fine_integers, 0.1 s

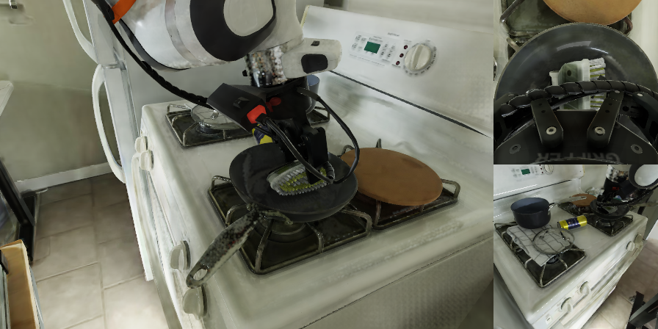R 570 -87 73, 25 -20 -95, -22 -96 15, 65. Camera 234 -372 351, 51 68 -53, 81 -59 3
56987,-8656,7342,29189,-2957,4127,6541

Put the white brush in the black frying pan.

56270,-9055,6439,29063,-3116,4383,2508
